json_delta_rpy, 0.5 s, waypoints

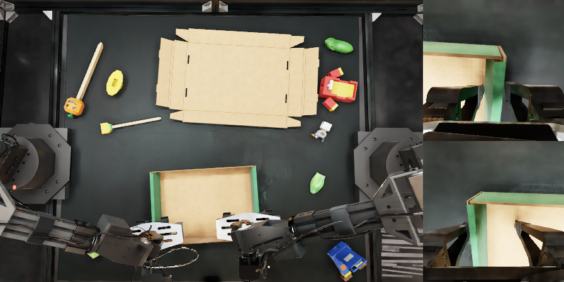R -135 -96 19, 2 -14 -99, -8 99 -14, 66. L -152 143 15, 3 1 -100, -13 99 1, 22. Camera 1 3 847, 7 0 -100, 1 -100 0

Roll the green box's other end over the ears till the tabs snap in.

{"right": {"position": {"x": 6.4, "y": -8.5, "z": -13.1}, "rotation": {"roll": -2.4, "pitch": -0.7, "yaw": -0.2}, "grip": 1.00}, "left": {"position": {"x": -1.4, "y": 0.0, "z": 2.3}, "rotation": {"roll": -0.3, "pitch": 0.9, "yaw": -3.0}, "grip": 0.00}}
